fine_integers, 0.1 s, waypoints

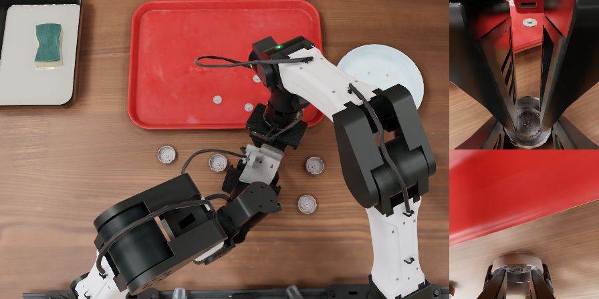R 285 -56 21, -39 16 -91, -44 -90 3, 17. L 275 -51 12, 80 -38 -47, -43 -90 -1, 35. Camera 17 29 913, 30 0 -95, -2 -100 0
28546,-5589,2086,-29210,6953,6570,1741,27536,-5106,1237,24546,-5625,14802,3497

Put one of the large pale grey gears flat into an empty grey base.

30518,-6593,6096,-29114,6733,5412,1654,27519,-5128,1233,24544,-5828,14741,3008
